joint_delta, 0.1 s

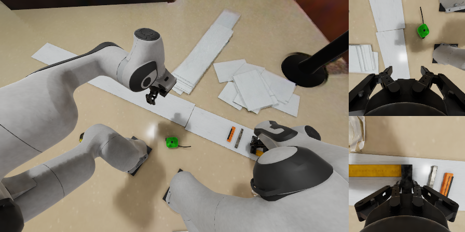R joints -28 21 -1 -129 -3 146 96, 456 -462 54, -8 0 -100, -21 98 2, 30. L joints -1 -40 -1 -155 0 111 44, 316 192 288, -6 1 -100, -100 1 6, 85. Camera 113 -41 830, 28 18 -94, 54 -84 0

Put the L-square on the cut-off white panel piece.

R506532495516498526519470
